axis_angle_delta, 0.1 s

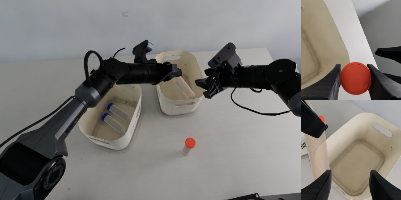R 385 -235 256, 60 44 -67, 61 -79 3, 49. L 416 -143 258, 22 -86 -46, -45 -50 74, 34. Camera 46 -1 733, 51 -9 -85, -18 -98 0

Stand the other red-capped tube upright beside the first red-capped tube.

right position: 0.4 -1.2 0.4; rotation: 0.33 0.40 -0.85 12.8; gripper: 5.0
left position: -4.9 0.0 -0.4; rotation: 0.89 0.38 -0.26 9.6; gripper: 0.0
